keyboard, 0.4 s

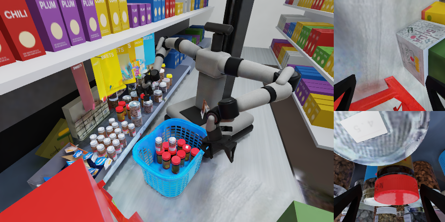R -177 659 1179, -10 90 43, -97 1 -25, 75. L 222 551 464, 30 88 -36, 66 -47 -59, 89. Camera 761, 0 56 83, 100 0 0

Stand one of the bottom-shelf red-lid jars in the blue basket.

R> a1 z2 L> x1
